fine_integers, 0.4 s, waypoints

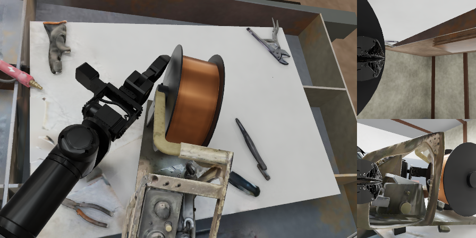R 161 -45 180, 69 72 -5, -3 -4 -100, 0. L 617 5 177, 77 -63 -13, 10 -8 99, 0. Camera 166 195 850, 37 -27 -89, -9 -96 26
16070,-4460,17951,-15333,6150,-5908,0,61685,540,17733,15766,7513,6540,0

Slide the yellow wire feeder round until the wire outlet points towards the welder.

16089,-4381,17944,-15317,6247,-6079,0,61537,225,17759,15780,7484,6501,0
